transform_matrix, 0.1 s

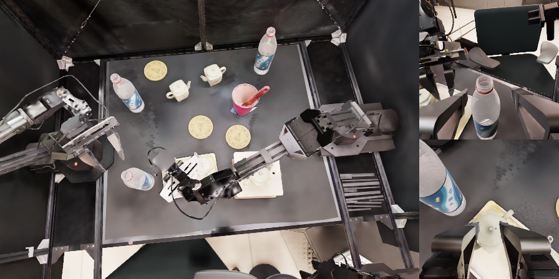R -111 150 119, 45 45 -77, 71 -71 0, 25. L -95 294 242, -80 -46 -38, -48 88 -4, 53. Camera -273 28 933, 30 -2 -95, -10 -100 -1
right matrix: 0.547 0.705 0.451 -0.111 0.545 -0.709 0.447 0.150 0.635 0.001 -0.772 0.119; gripper: 0.025
left matrix: -0.352 -0.479 -0.804 -0.095 -0.147 0.877 -0.458 0.294 0.925 -0.043 -0.379 0.242; gripper: 0.053

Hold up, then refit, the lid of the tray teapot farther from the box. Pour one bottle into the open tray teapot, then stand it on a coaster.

right gripper: 0.024
left matrix: -0.314 -0.493 -0.811 -0.086 -0.183 0.870 -0.458 0.289 0.931 0.005 -0.364 0.231
